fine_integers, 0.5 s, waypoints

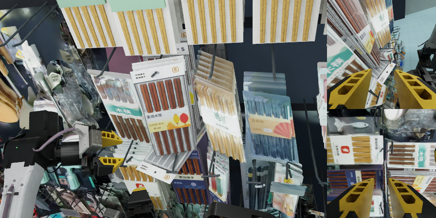R 185 77 1005, 97 24 -1, 1 3 100, 28. L 209 112 1155, 37 -87 -31, -92 -29 -28, 44. Camera -248 -204 1743, 69 26 -67, 19 -96 -18
18530,7711,100456,10706,14074,13642,2784,20906,11180,115522,16383,-14875,14503,4403

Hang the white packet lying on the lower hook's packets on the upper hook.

20533,8087,101570,10937,13762,13594,2768,20639,10954,115866,16017,-14913,14693,4456
